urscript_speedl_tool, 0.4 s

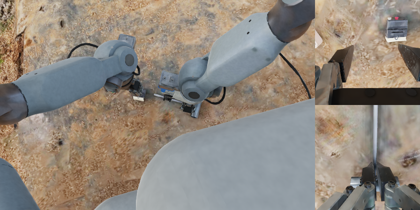R 94 1182 251, 0 100 1, 26 -1 97, 5. L -95 1136 279, -1 100 0, 97 1 -24, 62. Camera 1196, 0 98 21, 100 0 0

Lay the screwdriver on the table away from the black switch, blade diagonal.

speedl(in_tool([0.020, 0.048, -0.028, 0.02, 0.00, -0.48]), a=5) # right
rq_move(255) # right
speedl(in_tool([0.000, 0.000, 0.000, 0.00, 0.00, 0.00]), a=5) # left
rq_move(103) # left
